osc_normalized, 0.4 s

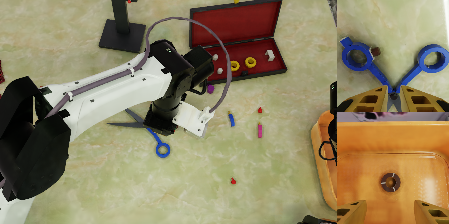R 183 -439 75, -3 -57 -82, -100 3 1, 48. L 274 -14 53, 0 1 -100, -94 35 0, 13. Camera 2 3 707, 42 -4 -91, -2 -100 4

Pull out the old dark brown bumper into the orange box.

[0.000, 0.000, 0.000, 0.000, 0.000, 0.000, -0.06, -0.006, 0.001, -0.096, 0.000, 0.004, -0.025, 0.75]
